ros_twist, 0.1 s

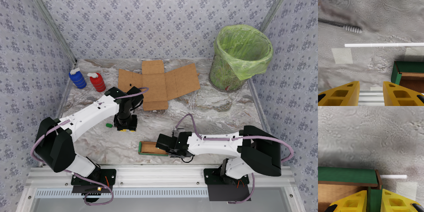R 119 -88 20, 25 -2 -97, -2 -100 2, 12. L 197 147 105, -8 1 -100, -3 -100 -1, 24. Camera -112 -1 853, 50 0 -87, 0 -100 -1

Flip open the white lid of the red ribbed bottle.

right_twist: {linear: {x: 0.000, y: 0.000, z: 0.000}, angular: {x: 0.00, y: 0.00, z: 0.00}}
right_gripper: {position: 0.024}
left_twist: {linear: {x: 0.000, y: 0.000, z: 0.000}, angular: {x: 0.00, y: 0.00, z: 0.00}}
left_gripper: {position: 0.024}
